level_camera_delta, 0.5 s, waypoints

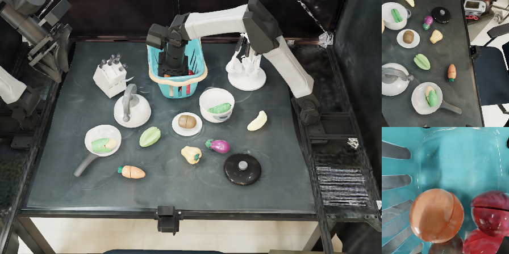R -68 999 954, -14 98 16, 99 14 3, 51. L -338 726 744, 64 73 -25, -9 -25 -96, 52. Camera 1036, 0 79 62, 100 0 0

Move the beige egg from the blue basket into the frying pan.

R503511499498500497501 L500500500500500500501
